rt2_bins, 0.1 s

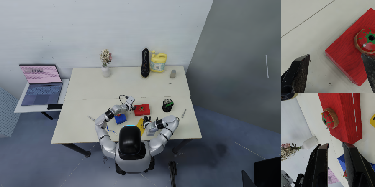R 275 -92 110, 85 15 -50, -52 21 -83, 14. L 393 3 108, 54 -44 -72, -64 -77 -2, 62. Camera -195 -49 1213, 54 -1 -84, -5 -100 -1

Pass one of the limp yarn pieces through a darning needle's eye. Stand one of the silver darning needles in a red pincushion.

0 130 129 129 137 131 124 211 129 139 130 128 129 130 64
